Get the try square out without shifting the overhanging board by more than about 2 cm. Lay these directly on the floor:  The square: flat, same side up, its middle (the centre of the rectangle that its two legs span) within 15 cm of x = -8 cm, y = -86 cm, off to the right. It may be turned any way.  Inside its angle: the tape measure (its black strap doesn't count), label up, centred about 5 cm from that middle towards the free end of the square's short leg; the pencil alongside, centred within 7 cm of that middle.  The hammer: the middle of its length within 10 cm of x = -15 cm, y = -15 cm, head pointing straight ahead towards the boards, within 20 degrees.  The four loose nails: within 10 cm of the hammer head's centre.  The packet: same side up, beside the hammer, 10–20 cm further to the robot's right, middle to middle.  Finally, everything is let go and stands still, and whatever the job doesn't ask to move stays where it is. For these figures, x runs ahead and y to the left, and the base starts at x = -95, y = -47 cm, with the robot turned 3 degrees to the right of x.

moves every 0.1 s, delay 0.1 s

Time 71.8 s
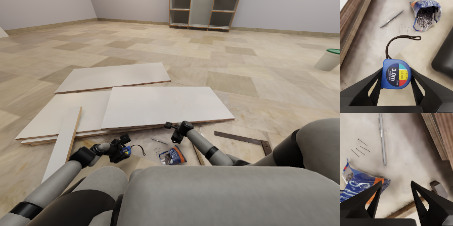C547 R510673353474596512541500591070e562603274 L441659319542587527554500416060e419581223

R441503503502497505500
R454501503502497505500
R465497506502498504500
R484499504
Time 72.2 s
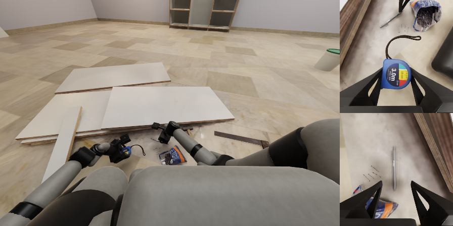C547 R489674353467594513536500593070e549601278 L441659319542587527554500416060e419581223

R496502501
R502501502
R503501502
R502501501
R501501501
R501502500
R497510500500500500464
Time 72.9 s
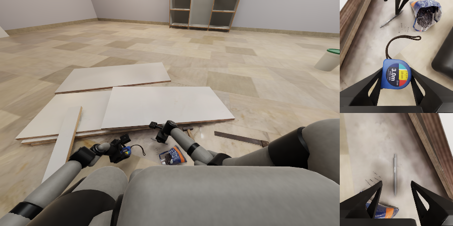C547 R486673354466593513536500593070e546600279 L441659319542587527554500416060e419581223

R493518500500500500464
R493521498500500500477
R491516499
R494514499
